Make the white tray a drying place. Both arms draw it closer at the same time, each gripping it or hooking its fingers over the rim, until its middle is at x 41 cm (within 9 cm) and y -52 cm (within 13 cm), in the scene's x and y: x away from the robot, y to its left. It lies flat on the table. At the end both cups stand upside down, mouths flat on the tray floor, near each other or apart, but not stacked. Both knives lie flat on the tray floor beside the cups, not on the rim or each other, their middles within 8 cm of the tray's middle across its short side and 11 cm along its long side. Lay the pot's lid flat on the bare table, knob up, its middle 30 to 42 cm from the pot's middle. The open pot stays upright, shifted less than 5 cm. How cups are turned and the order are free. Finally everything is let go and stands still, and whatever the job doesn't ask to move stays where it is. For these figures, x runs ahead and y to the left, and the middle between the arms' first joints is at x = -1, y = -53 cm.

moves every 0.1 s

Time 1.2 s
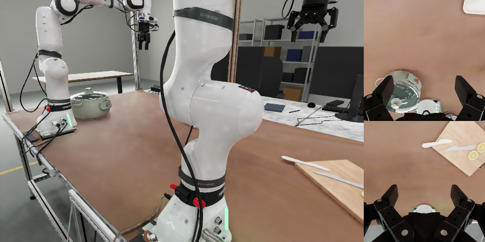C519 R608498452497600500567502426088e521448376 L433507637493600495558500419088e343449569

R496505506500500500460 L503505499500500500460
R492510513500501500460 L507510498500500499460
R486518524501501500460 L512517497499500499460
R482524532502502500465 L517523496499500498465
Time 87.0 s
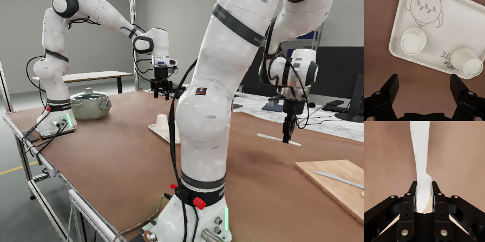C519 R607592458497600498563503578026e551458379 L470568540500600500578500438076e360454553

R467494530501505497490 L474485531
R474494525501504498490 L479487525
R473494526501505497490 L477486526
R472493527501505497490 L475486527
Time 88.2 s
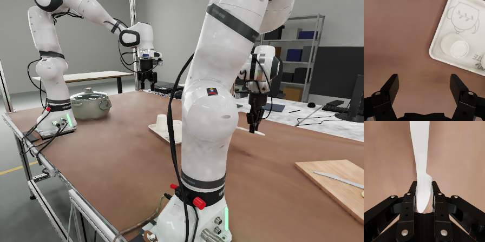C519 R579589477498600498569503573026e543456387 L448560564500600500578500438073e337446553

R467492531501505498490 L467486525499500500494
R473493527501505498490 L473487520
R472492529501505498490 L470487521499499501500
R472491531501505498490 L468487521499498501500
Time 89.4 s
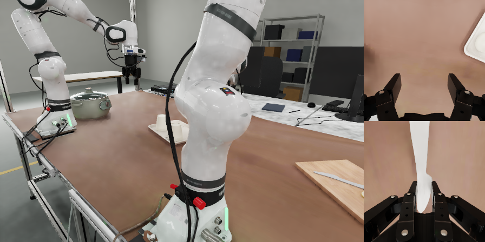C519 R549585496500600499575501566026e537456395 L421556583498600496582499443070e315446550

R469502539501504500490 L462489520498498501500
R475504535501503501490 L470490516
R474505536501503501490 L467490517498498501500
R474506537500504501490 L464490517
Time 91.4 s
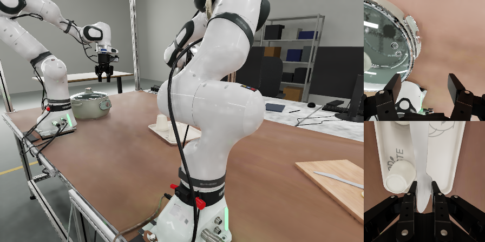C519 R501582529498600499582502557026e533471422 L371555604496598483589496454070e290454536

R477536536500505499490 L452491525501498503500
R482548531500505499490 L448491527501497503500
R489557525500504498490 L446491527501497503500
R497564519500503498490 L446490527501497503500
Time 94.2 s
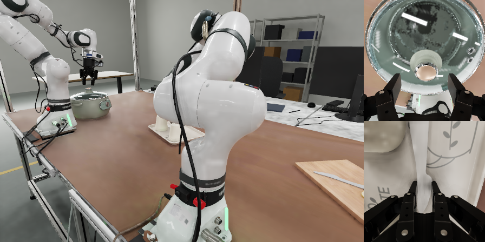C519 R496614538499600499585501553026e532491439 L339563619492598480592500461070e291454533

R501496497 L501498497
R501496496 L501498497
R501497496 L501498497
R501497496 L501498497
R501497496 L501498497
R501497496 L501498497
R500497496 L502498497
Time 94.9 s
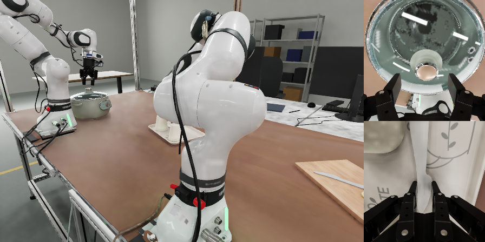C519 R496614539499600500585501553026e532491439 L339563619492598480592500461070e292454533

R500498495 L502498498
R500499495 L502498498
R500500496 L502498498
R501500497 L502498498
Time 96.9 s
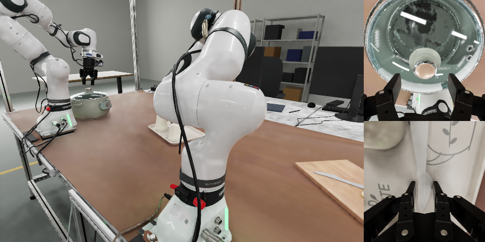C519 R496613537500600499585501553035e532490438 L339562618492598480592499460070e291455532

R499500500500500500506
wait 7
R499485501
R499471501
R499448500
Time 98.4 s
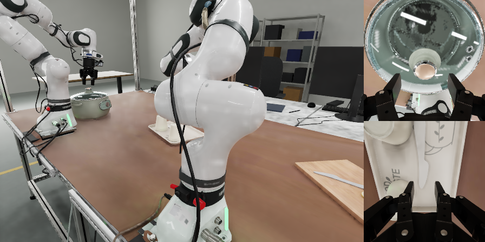C519 R498590536500600500585500553038e531478430 L339562619492598480592499461070e291455532

R544479462499496501500
R543494460499496501500
R529501471500497502500
R526500474501497502500
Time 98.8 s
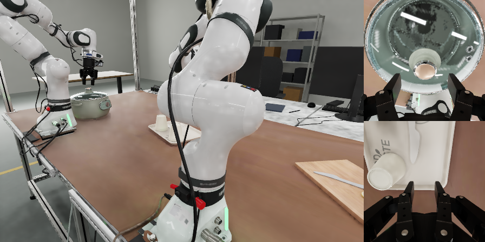C519 R511587526501600498584500554038e535470421 L339562619492598480592499461070e291455532

R526498475501497502500
R531496473502496502500
R525494479502497502500
R528494477503497501500
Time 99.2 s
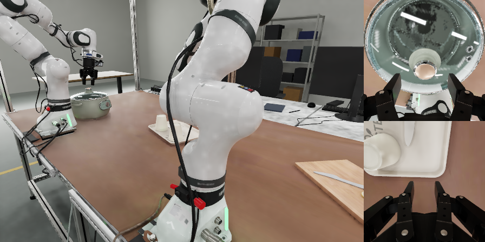C519 R520588518501600497583501555038e536466415 L339562619492598480592499461070e291455532

R529493476502497501500
R532493473502496501500
R526493479503496501500
R527493479503496501500
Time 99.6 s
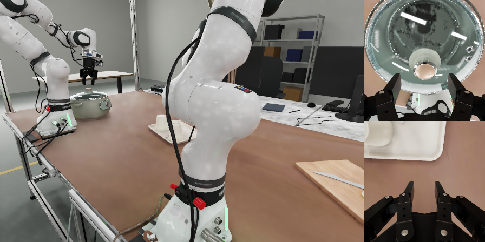C519 R529588510500600496582502557038e536462408 L339562619492598480592499461070e291455532

R528493478503496501500
R532493475503496501500
R526492482503497501500
R528492481503497500500
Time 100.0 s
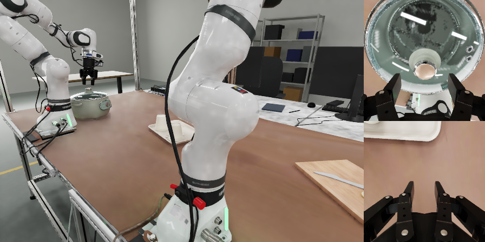C519 R538588502499600496582503558038e536458402 L339562619492598480592499461070e291455532

R528492480503496500500
R532492477503496500500
R526492483503496500500
R528492482504496499500
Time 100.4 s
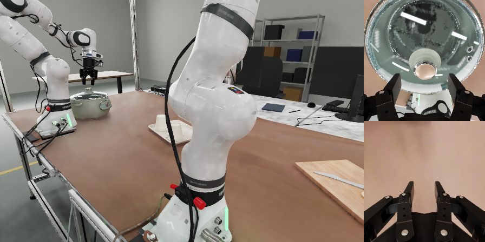C519 R547588494499600496581503559038e534456398 L339562619492598480592499461070e291455532

R529493481504496499500
R533493478503496500500
R528493483503497499500
R530493483503496499500
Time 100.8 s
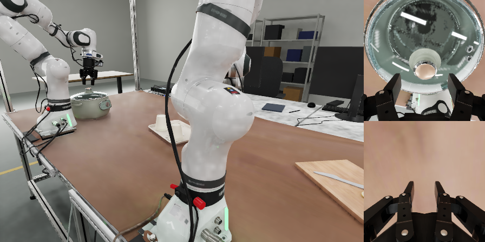C519 R555588486499600496580503560038e531454394 L339562619492598480592499461070e291455532

R531493483504496499500
R535494479504496499500
R530493484503496499500
R532493483503496498500
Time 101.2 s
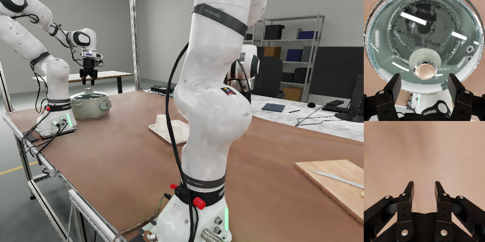C519 R564589479498600496579504562038e530452391 L339562619492598480592499461070e291455532

R533494483503496498500
R537494480503496499500
R531494484503496499500
R533494484503496499500
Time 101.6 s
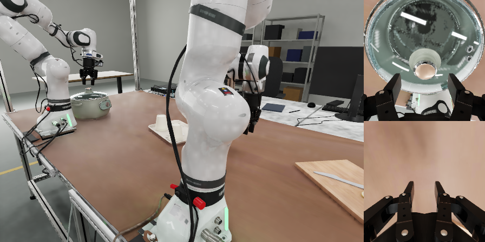C519 R573589471498600496578504563038e529452389 L339562619492598480592499461070e291455532

R534495483503496498500
R537495480503496498500
R531495485503496499500
R532495484503496499500
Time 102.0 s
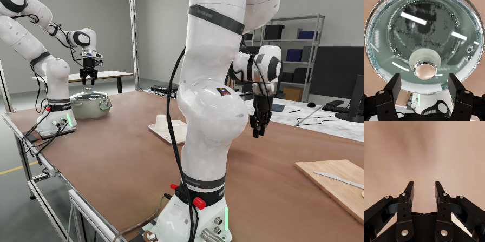C519 R582590464498600496577504564038e530452387 L339562619492598480592499461070e291455532

R534495483503496499500
R538496479503496498500
R531495484503496498500
R532496483503496498500
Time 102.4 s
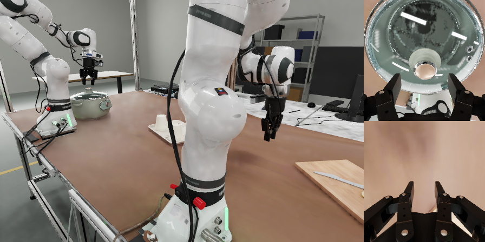C519 R591590456498600497576504565038e531452386 L339562619492598480592499461070e291455532

R534496482503495499500
R538496479503495499500
R533496484503496499500
R534497484503496499500
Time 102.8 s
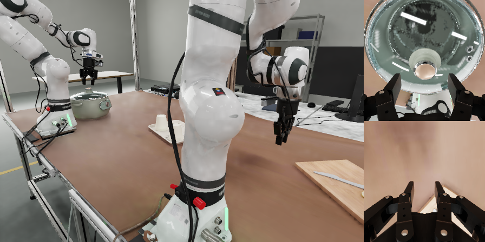C519 R599590448498600497575503566038e533452384 L339562619492598480592499461070e291455532

R536497485503496499500
R541498482503495499500
R536498488502495499500
R538499488502495499500
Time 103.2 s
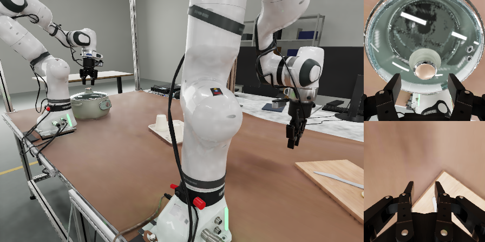C519 R607590440499600497574503567038e534452382 L339562619492598480592499461070e291455532

R541501487502495499500
R546503483502495500500
R541505488502495500500
R543507486501495500500
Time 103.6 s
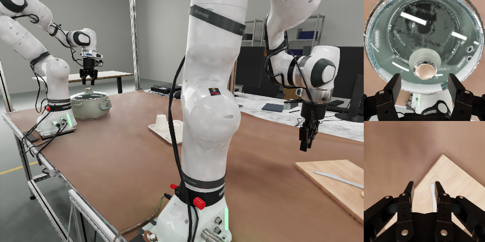C519 R616589433500600498574501567038e536452380 L339562619492598480592499461070e291455532

R544508485501494500500
R548507482501494500500
R542506486501494500500
R544507484501494500500
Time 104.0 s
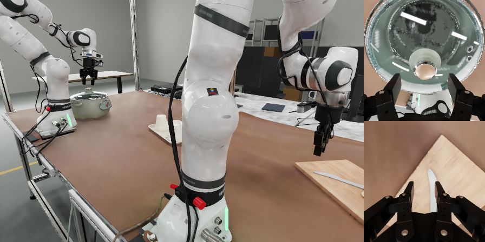C519 R625590426500600499573501569038e541454379 L339562619492598480592499461070e291455532

R545508482500494500500
R549509479500494500500
R542508483500494501500
R539517485500495501500
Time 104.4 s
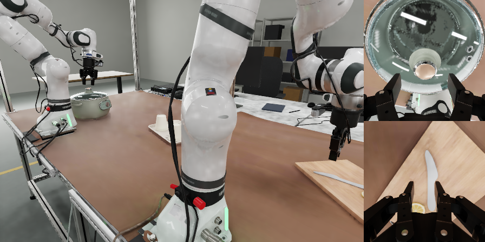C519 R634591419500600500572500570038e546456377 L339562619492598480592499461070e291455532

R535524488500495501500
R532528490499495501500
R531528492500495500500
R529524495500495499500
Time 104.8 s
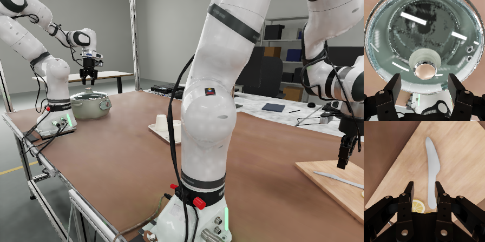C519 R638597414499600499571502570038e553459376 L339562619492598480592499461070e291455532

R525522499501495499500
R521520501500495499500
R519518502500495499500
R518517503500496499500
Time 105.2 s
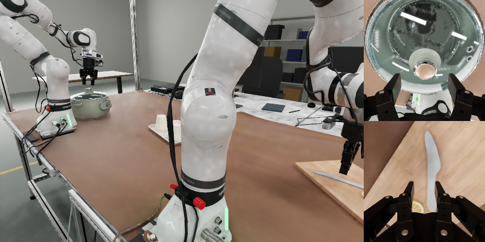C519 R640601413498600499570502571038e556461375 L339562619492598480592499461070e291455532

R517517503500496498500
R517517503500496498500
R517517503500496498500
R516515503500497498500
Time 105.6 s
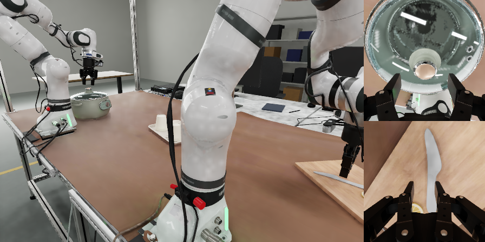C519 R640604413498600499570502572038e558462375 L339562619492598480592499461070e291455532

R516512504500497498500
R516509504500497498500
R515507505500497498500
R515507505500497498500
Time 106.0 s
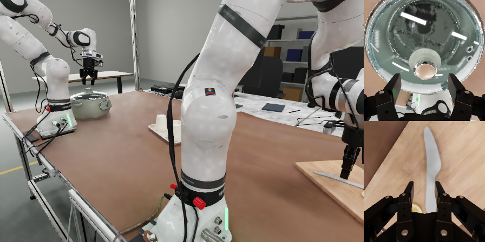C519 R641605413499600499569501572038e560463375 L339562619492598480592499461070e291455532

R513507504
R509507503
R505504502
R502501502
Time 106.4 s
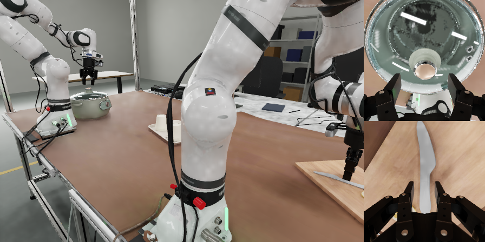C519 R644607414500600500568501573038e562465375 L339562619492598480592499461070e291455532

hold
R498497500
R498497499
R498497498
R498497497
R498497498
R498497498
R497497498
R497497498
R496501498 L500504500
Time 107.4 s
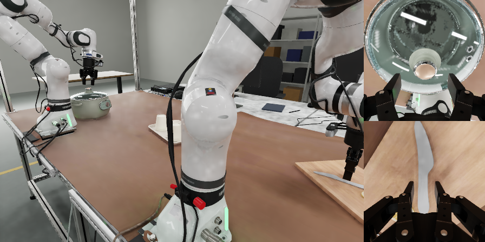C519 R645607414500600500568500573038e563465375 L339562619492598480592499461070e291455532

R495506498 L500508500
R494509498 L500511500
R495511498 L499513500
R497511500 L498513501
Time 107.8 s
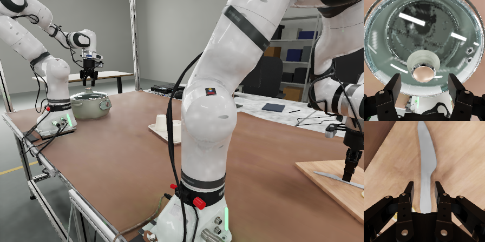C519 R644608413500600499568501574038e563465375 L340565618493598481592499460070e291455532

R498511501 L498513502
R499510502 L497513503
R500510502 L497513503
R500510502 L496513503
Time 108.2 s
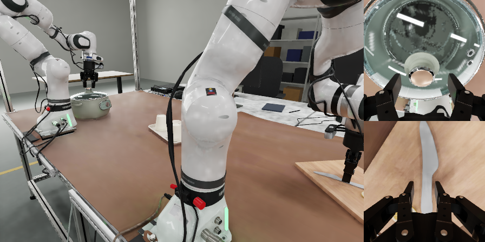C519 R644608413500600499568501574038e563465375 L341567618494598481592498461070e291454533

R500510502 L496513504
R500511503 L495510504
R500511503 L495508504
R500510503 L495506504
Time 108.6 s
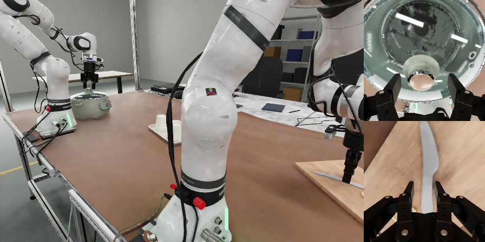C519 R644609413500600499567501574038e563465375 L341569617494598481592498461070e292454534

R500510503 L495504504
R500510503 L495504504
R500509503 L495504504
R501507503500501501462 L495504504500501502460
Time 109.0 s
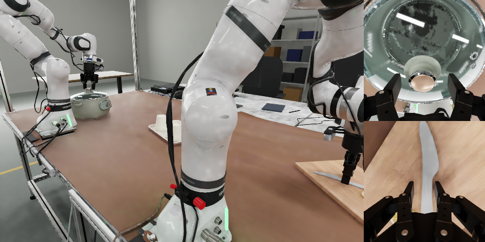C519 R643611413500600499568501573037e564466375 L340570618493598480592498461070e292454534

R501504502500500501462 L497502503500501502460
R503500501500500500464 L499501502500501501460
R504498501500500500479 L501499502500500501460
R504498500500500500479 L501499500500500500460
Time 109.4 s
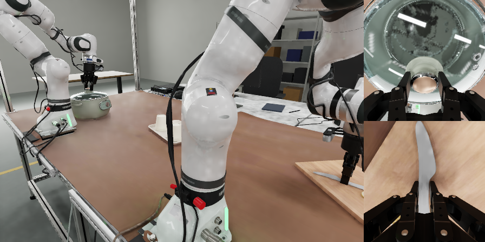C519 R643611414500600499568501573021e564467375 L339570618492598481592499460043e293453535

R503499500500500500479 L501500500500500500460
L501500500500500500460
hold
hold
